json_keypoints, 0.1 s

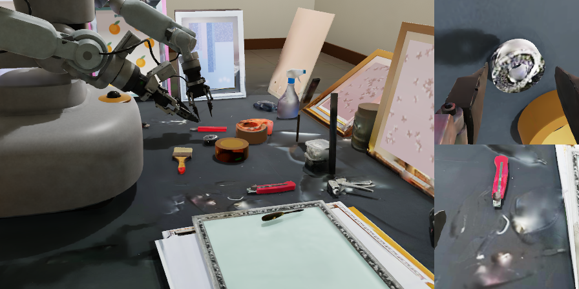R 302 -224 269, 81 9 -59, 11 -99 1, 92. L 424 281 92, 22 -24 -95, 95 -16 26, 45. Camera 158 -1218 600, 19 91 -38, 98 -20 0
{"right": {"points": [205.5, -234.1, 339.4, 296.1, -168.1, 268.7, 308.3, -279.6, 269.3]}, "left": {"points": [397.7, 309.5, 205.1, 454.9, 275.8, 99.9, 393.2, 286.2, 83.1]}}

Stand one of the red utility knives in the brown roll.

{"left": {"points": [390.4, 319.5, 206.4, 453.7, 289.5, 103.3, 388.4, 289.1, 85.5]}}
